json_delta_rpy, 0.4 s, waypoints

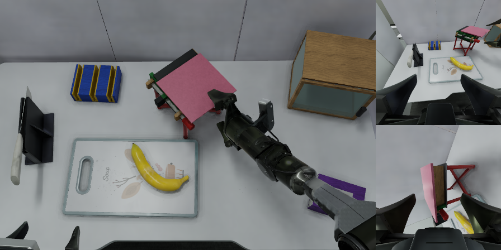R 410 -50 192, 75 50 -43, -36 -24 -90, 100. L 106 295 248, 84 -3 -54, -6 -100 -4, 100. Camera 5 4 999, 41 2 -91, 2 -100 -2

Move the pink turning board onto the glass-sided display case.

{"right": {"position": {"x": 2.7, "y": 1.6, "z": 7.4}, "rotation": {"roll": 1.0, "pitch": -1.1, "yaw": -0.2}}}
